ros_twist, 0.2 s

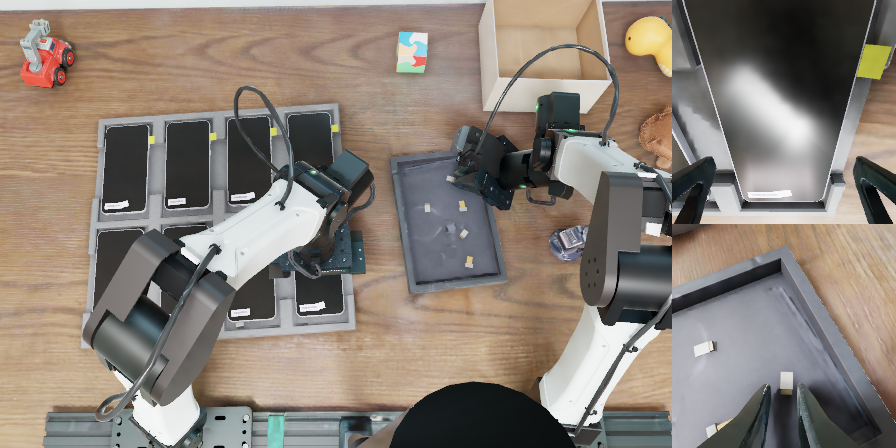R 397 -179 24, 22 64 -74, 94 -34 -2, 19. L 240 56 36, -11 0 -99, 6 -100 -1, 92. Camera 18 15 885, 33 1 -94, 0 -100 -2

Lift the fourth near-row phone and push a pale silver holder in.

right_twist: {linear: {x: 0.000, y: 0.000, z: 0.000}, angular: {x: 0.00, y: 0.00, z: 0.00}}
right_gripper: {position: 0.020}
left_twist: {linear: {x: -0.006, y: 0.002, z: -0.017}, angular: {x: 0.00, y: 0.00, z: 0.00}}
left_gripper: {position: 0.092}
